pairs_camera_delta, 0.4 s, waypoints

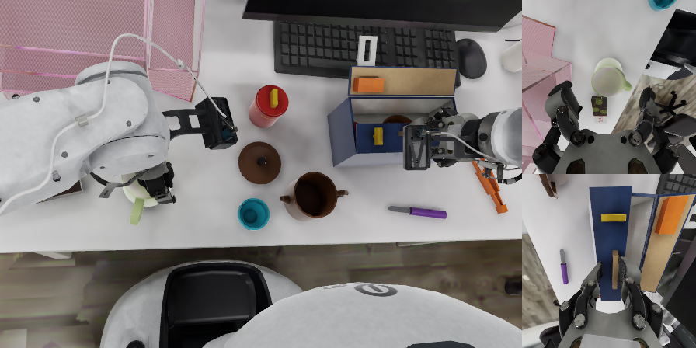R 278 -65 833, -49 -6 87, -2 -100 -8, 26. L -157 -15 713, -5 16 99, 28 95 -14, 105. Camera 851, 24 -21 -95

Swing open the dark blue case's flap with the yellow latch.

R: position x=+3 y=+18 z=-10 rotation rx=+10.8 ry=-0.6 rz=+2.6 grip=-1 | L: position x=-20 y=+4 z=-6 rotation rx=-0.3 ry=-0.7 rz=+0.1 grip=-1
